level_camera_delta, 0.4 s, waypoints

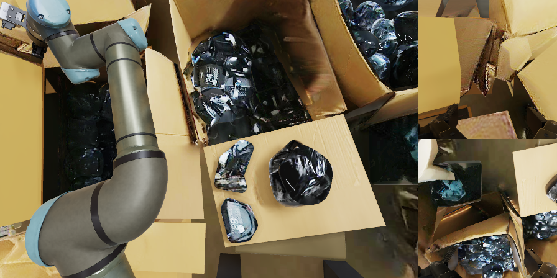R 480 238 -80, 0 88 48, -100 -2 3, 87. L -623 553 391, -76 62 20, 22 -4 97, 88. Camera 847, -12 99 12, 99 12 0

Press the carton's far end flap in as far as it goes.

L500506495500500500500
